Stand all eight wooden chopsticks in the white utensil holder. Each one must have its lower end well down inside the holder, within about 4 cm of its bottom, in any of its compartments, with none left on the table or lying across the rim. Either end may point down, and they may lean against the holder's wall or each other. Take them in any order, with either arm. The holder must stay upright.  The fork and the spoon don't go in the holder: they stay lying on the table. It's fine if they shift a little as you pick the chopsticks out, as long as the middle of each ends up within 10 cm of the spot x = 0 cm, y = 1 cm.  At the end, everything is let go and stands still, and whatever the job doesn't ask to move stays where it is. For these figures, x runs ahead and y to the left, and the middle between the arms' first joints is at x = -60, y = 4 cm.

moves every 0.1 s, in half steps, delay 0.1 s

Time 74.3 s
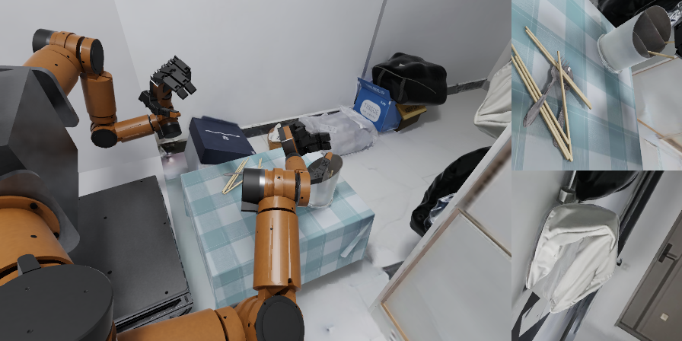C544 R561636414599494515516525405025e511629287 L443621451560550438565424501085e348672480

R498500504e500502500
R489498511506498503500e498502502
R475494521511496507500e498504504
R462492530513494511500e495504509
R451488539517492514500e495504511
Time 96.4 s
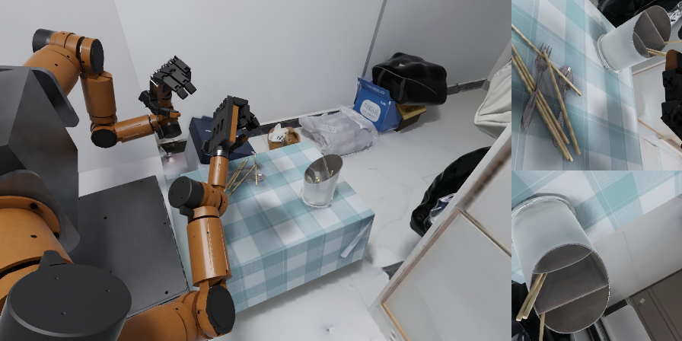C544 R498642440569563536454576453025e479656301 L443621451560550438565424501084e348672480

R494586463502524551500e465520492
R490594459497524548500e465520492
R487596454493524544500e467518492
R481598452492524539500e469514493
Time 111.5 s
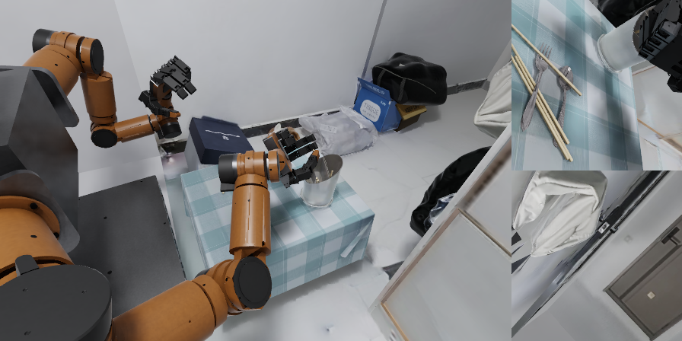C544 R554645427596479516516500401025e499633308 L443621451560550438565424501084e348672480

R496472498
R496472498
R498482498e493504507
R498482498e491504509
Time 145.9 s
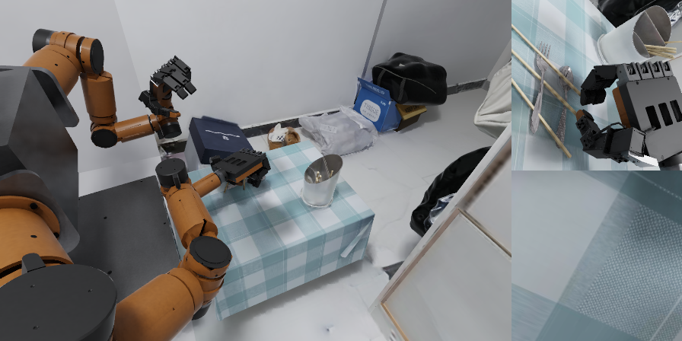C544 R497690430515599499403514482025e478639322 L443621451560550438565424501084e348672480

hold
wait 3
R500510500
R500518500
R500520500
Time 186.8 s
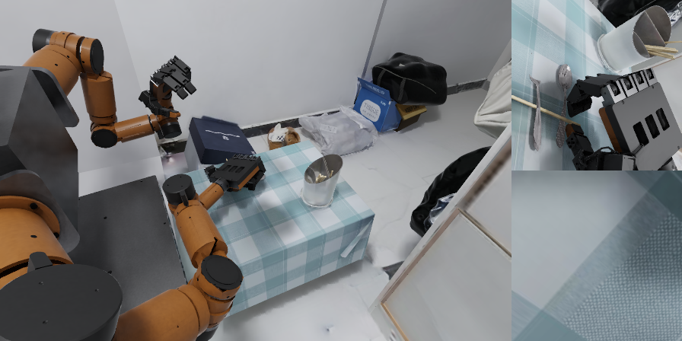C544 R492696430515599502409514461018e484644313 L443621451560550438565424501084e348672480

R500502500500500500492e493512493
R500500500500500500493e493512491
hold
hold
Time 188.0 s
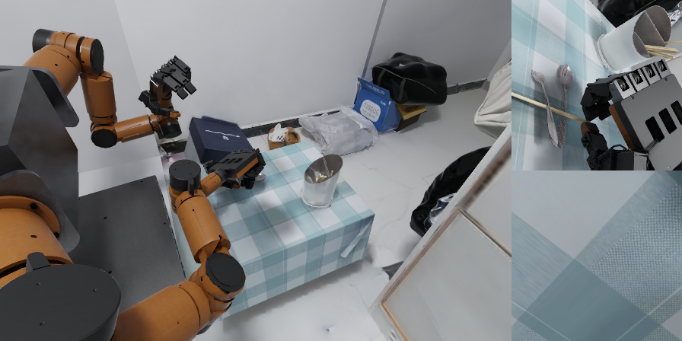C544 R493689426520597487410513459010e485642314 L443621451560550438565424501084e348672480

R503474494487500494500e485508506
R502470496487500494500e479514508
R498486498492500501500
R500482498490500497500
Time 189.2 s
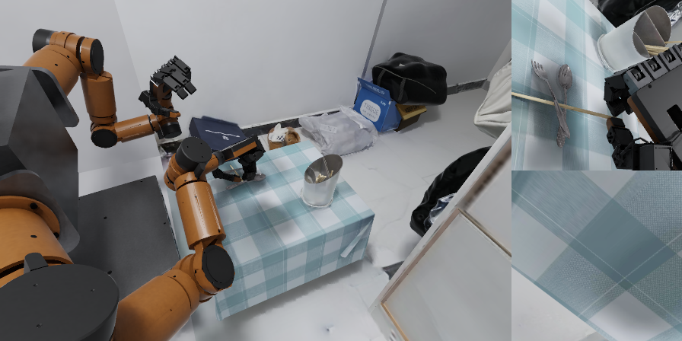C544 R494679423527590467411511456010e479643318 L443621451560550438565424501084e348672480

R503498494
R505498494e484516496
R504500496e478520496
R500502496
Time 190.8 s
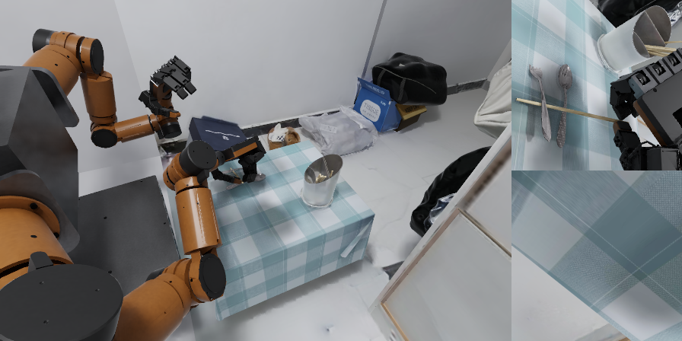C544 R495677420529589464411511456010e475647316 L443621451560550438565424501084e348672480

R502502498
hold
hold
hold
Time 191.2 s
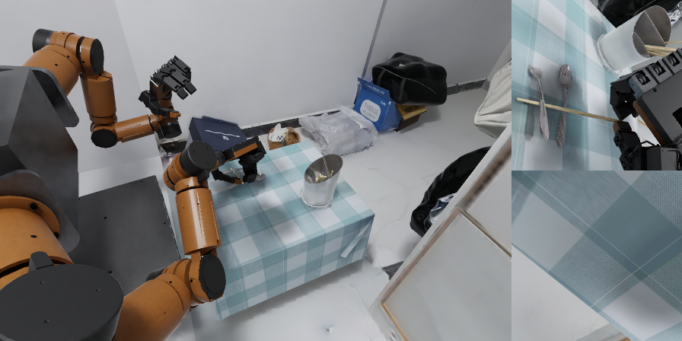C544 R495677419528589464411511456010e475647316 L443621451560550438565424501084e348672480

hold
R505498489498500500500
R509496477496500500500
R511496475496500498500
R506496485
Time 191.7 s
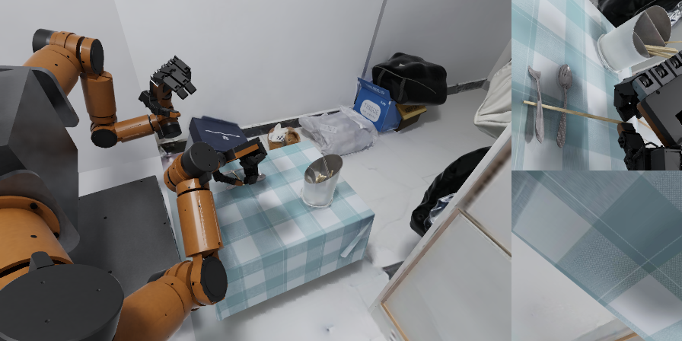C544 R497676416529588462411511456010e476648315 L443621451560550438565424501084e348672480

R506496487496500500500
R506494481e492510495
R508492481496500498500e491512493
R504494482494500499500
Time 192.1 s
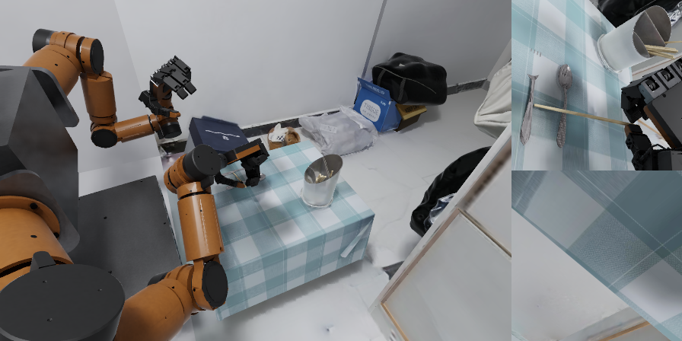C544 R499675412531586460411511455010e476649313 L443621451560550438565424501084e348672480

R503496490
R503496492
R505496489498500498500
R506496487e491510495
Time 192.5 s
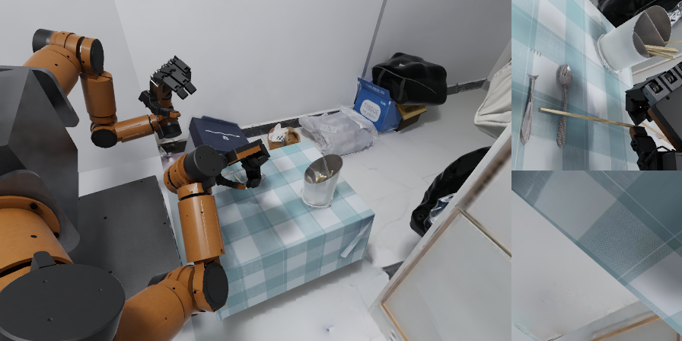C544 R499674409531585458411510455010e476650313 L443621451560550438565424501084e348672480

R504496486498500500500e488510497
R501498490
R503498492498500500500
R503498490
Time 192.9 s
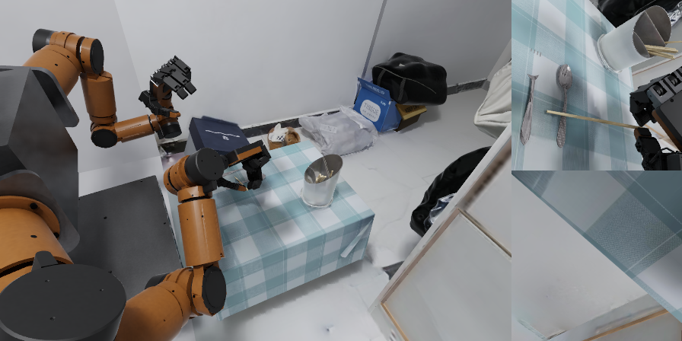C544 R500674407531584456411510455010e476651311 L443621451560550438565424501084e348672480

R503498494
R505492491
R506482485504502502500
R506480485506502503500e498512486
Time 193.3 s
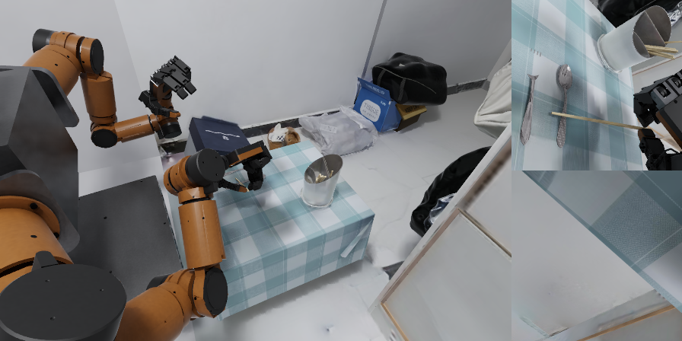C544 R501671405531585457411510455010e477652311 L443621451560550438565424501084e348672480

R503490490e495510491
hold
hold
hold
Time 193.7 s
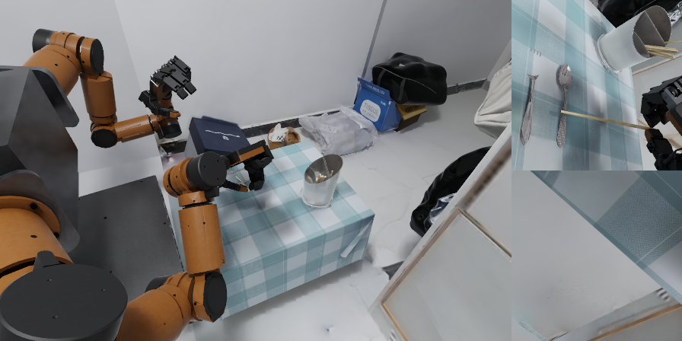C544 R501670404530586458411510456010e477652309 L443621451560550438565424501084e348672480

R504498502502500498500e502502498
R515488508506500497500e504500496
R530474515511502493500e509498495
R544458523517504488500e511498495
R555444528522504484500e515498494
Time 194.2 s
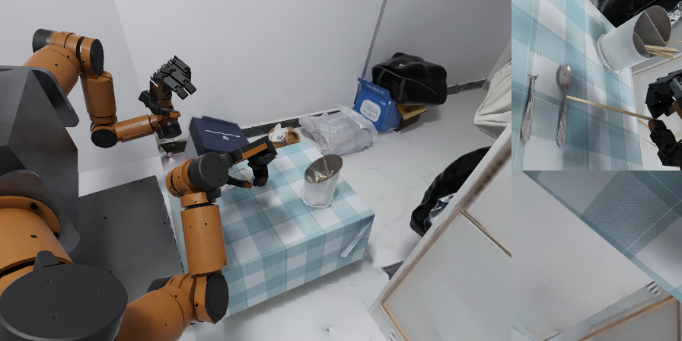C544 R507664407535587466411519458010e478652308 L443621451560550438565424501084e348672480

R565430529524502481500e519496492
R571414528529502475500e521496488
R573398528531502471500e524494487
R572386526532498467500e526492487
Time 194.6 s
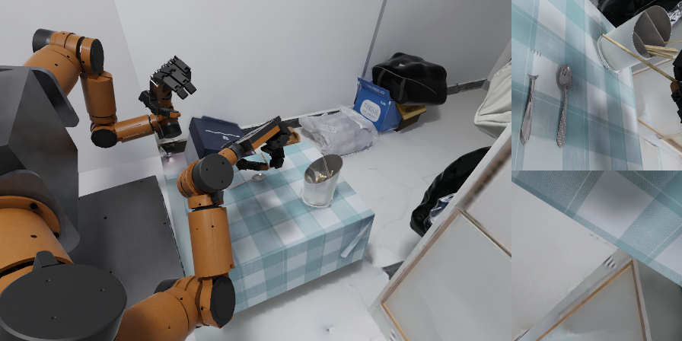C544 R522646414550585484416543466010e482651306 L443621451560550438565424501084e348672480

R566374521530494465500e528492485
R557368514528492461500e528490483
R545364511527490457500e528490481
R532366506521488454500e530488481
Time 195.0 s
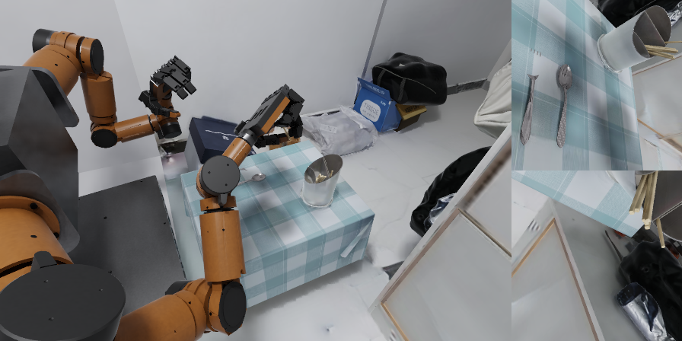C544 R534617418574567506436572474010e488649302 L443621451560550438565424501084e348672480

R516370502517486452500e530486479
R502382500512484449500e530486479
R490400501504482448500e531486477
R484420500496484449500e529486477
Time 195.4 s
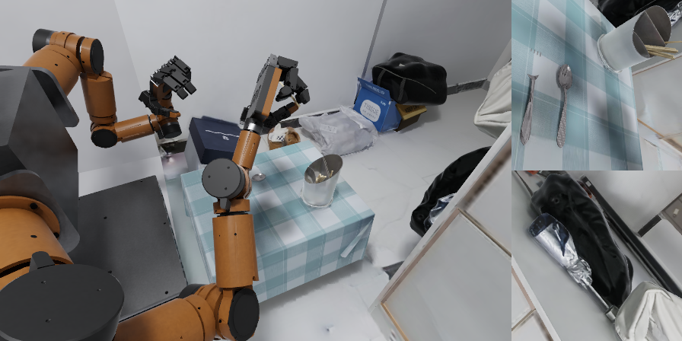C544 R534591419591534523471593475010e495646298 L443621451560550438565424501084e348672480

R480444500489486451500e529484477
R480466500483486454500e529484475
R486488498475490453500e527484475
R498508498471492456500e525486477
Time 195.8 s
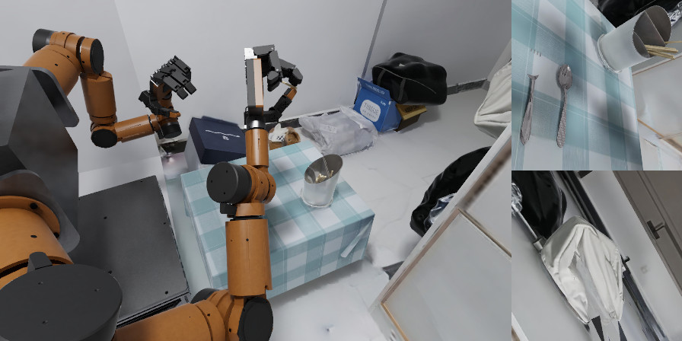C544 R530583420595504531509592462010e501643293 L443621451560550438565424501084e348672480

R509526493468496460500e523484476
R523538489466500466500e521484474
R534548484463504470500e521484476
R545550477465508472500e519486478
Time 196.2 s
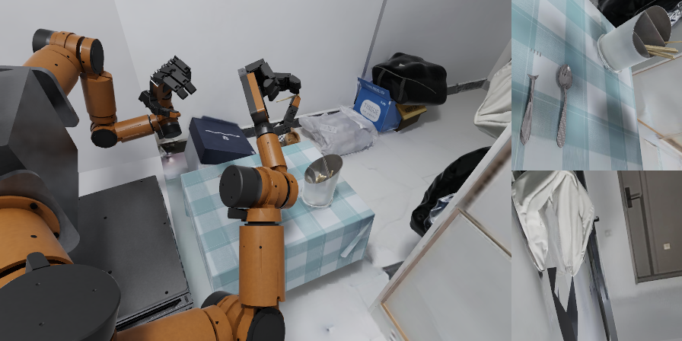C544 R534592418593487533532573439010e505640288 L443621451560550438565424501084e348672480

R554552470464510476500e516486480
R558550466466512482500e514486481
R561542462472512485500e512488483
R557538460475512487500e510490483
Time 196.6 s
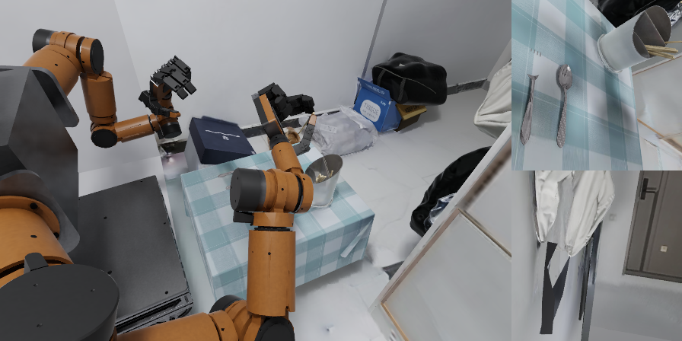C544 R546603411593481530536550421010e509637284 L443621451560550438565424501084e348672480

R550532463477512489500e509492487
R542524468481512492500e507492491
R531514475489508495500e505496492
R517508488494504495500e503498494
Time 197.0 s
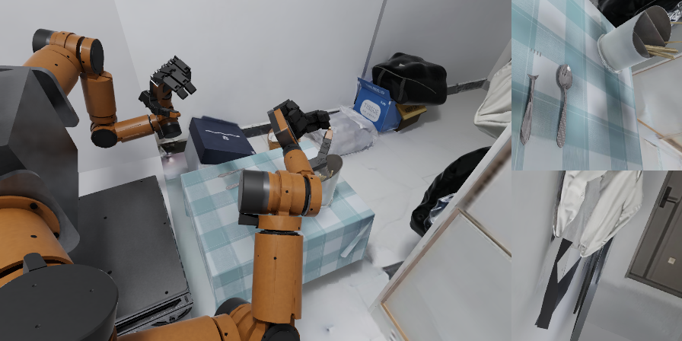C544 R555609404594479525531536412010e510636281 L443621451560550438565424501084e348672480

R507502495e500498498
hold
hold
hold
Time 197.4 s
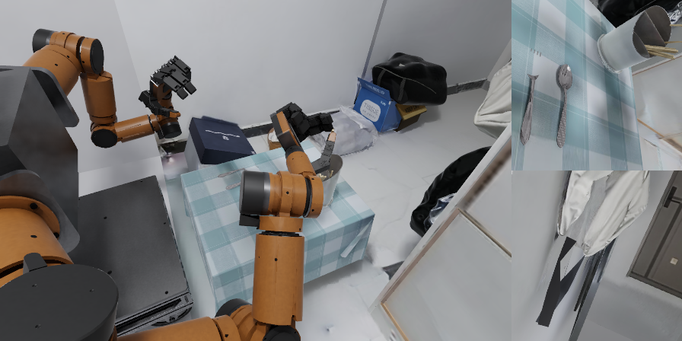C544 R556609403595479525531535412010e510635283 L443621451560550438565424501084e348672480

hold
R503518512496502504500e499500512
R510562541487506507500e492498537
R510608572477510510500e483498564
R503632583471514509500e473496582
R493626578472512503500e467494583
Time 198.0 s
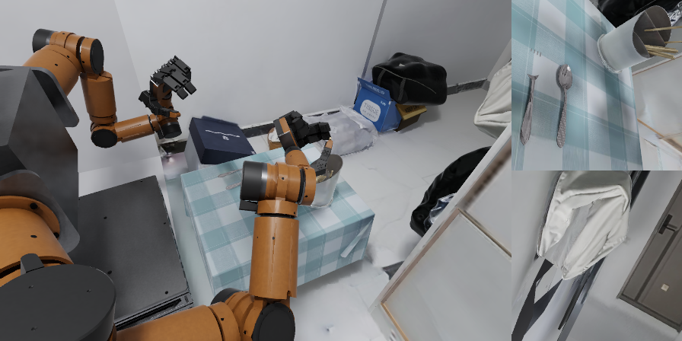C544 R558630416597488519521522405010e507635292 L443621451560550438565424501084e348672480

R489600559474510499500e468492571
R490560535484506498500e479494546
R494520515494502497500e492496517
R500504504
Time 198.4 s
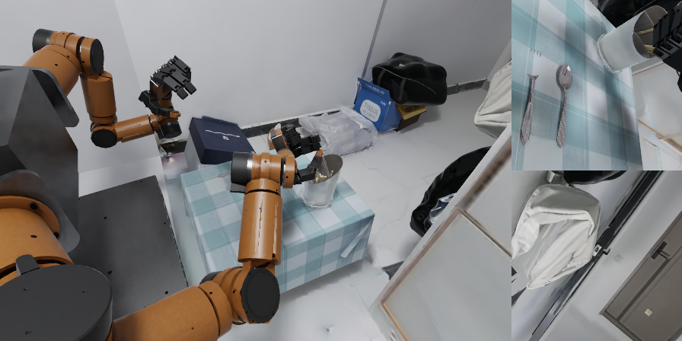C544 R557644424598490515516510402010e502634303 L443621451560550438565424501084e348672480

hold
hold
hold
R498500500500500500516
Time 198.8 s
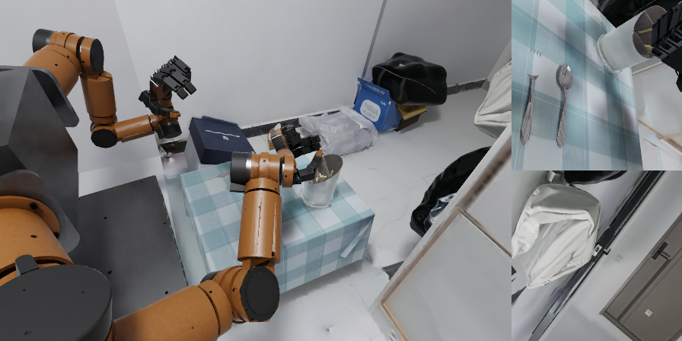C544 R557644424598490515516510402010e502633303 L443621451560550438565424501084e348672480

R498500500500500500516
hold
hold
hold
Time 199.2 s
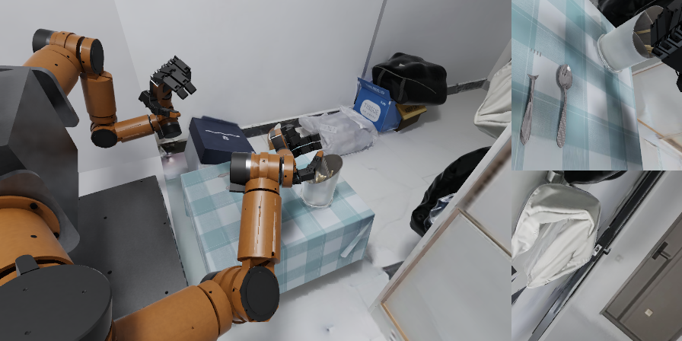C544 R557644424598490515516510402026e502633303 L443621451560550438565424501084e348672480

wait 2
R500488498
R498476496
R498470496
R500474496
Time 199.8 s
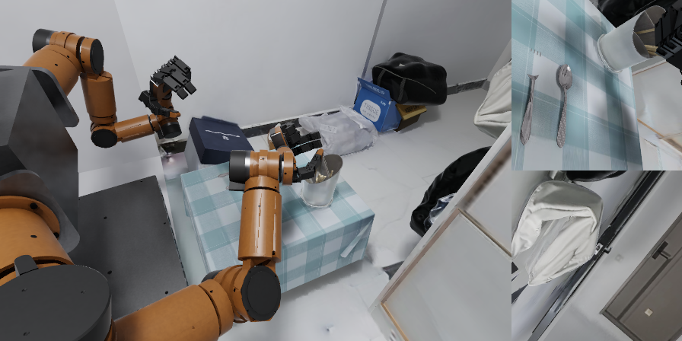C544 R556640423598490515516510402026e503632303 L443621451560550438565424501084e348672480

R500474496
R498472496e497500508
R498472496e495500509
R498472498
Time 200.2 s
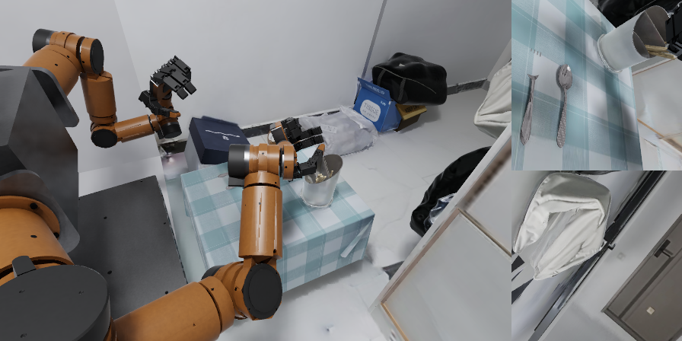C544 R556635422598490515516510402025e503631304 L443621451560550438565424501084e348672480

R498476498
R500486498
R500496500
hold
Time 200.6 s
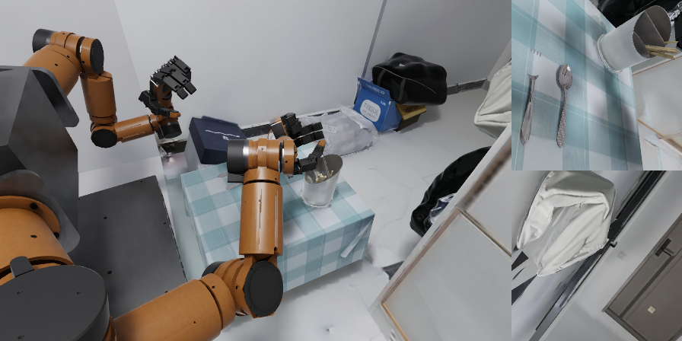C544 R556631422598489515516510402025e504630305 L443621451560550438565424501084e348672480

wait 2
R496502504502498502500e500500500
R482510514505496507500e498504500
R465520526509496513500e494508501
R445530538514494522500e490512501
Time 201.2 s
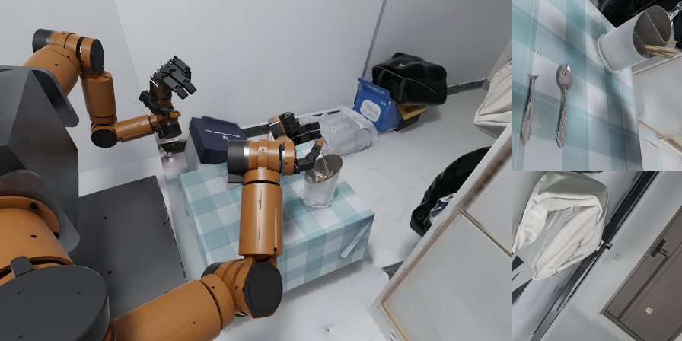C544 R550634426598496518518517403026e503632305 L443621451560550438565424501084e348672480

R429536544517490528500e488518501
R418542547520490534500e486522500
R412544549524494541500e482524500
R408546546523496547500e480524500
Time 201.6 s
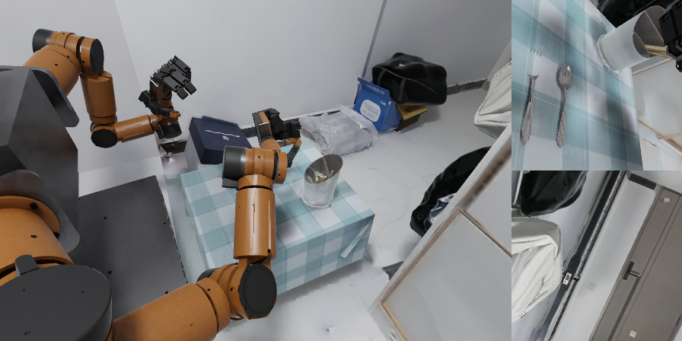C544 R535642436596517524517535408026e500635305 L443621451560550438565424501084e348672480

R407548542523498551500e478526500
R412548534524502555500e476528497
R419550527522506557500e476528497
R430552518520508559500e474528497
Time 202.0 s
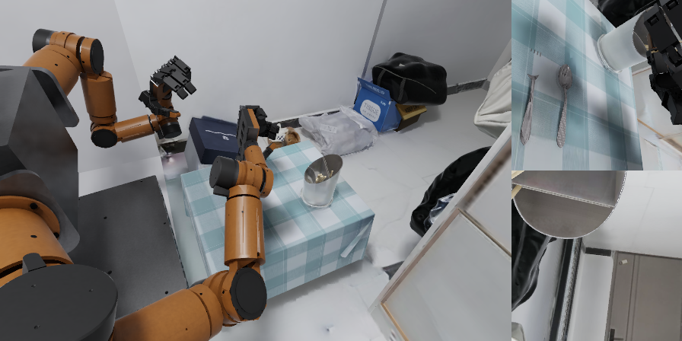C544 R515651444582550529496555416026e495641305 L443621451560550438565424501084e348672480

R438554511518512558500e474528497
R451556505514518558500e474524497
R460562500510520553500e474524497
R469564493508520553500e474524495
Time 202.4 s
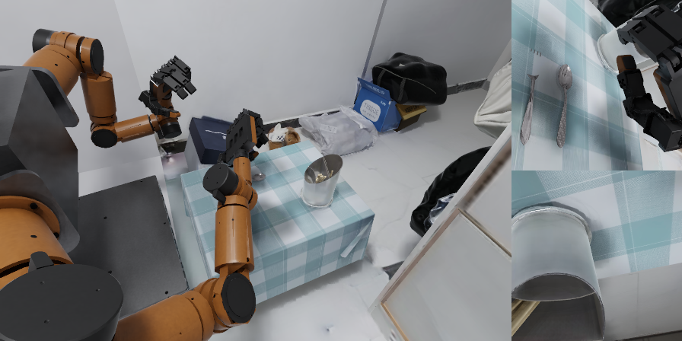C544 R505664445556578527460554426026e490646304 L443621451560550438565424501084e348672480

R475564489507520543500e474522495
R479564486504520541500e478518496
R484558482500518534500e482516496
R488548483501516528500e484512496
